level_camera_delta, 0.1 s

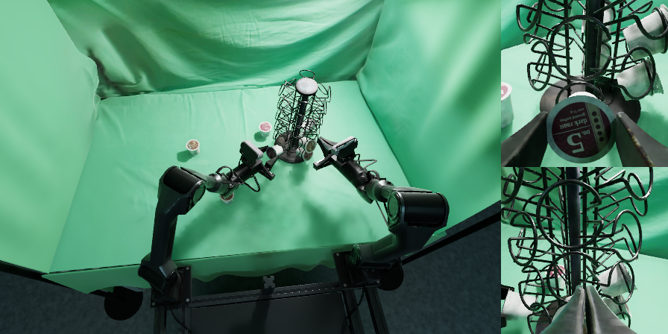R 223 813 544, -51 16 84, 85 0 52, 0. L 63 917 563, 73 18 66, 68 -2 -74, 49. Camera 991, -1 87 49, 100 1 0

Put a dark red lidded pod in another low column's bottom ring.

R500500500 L504498505501499500495
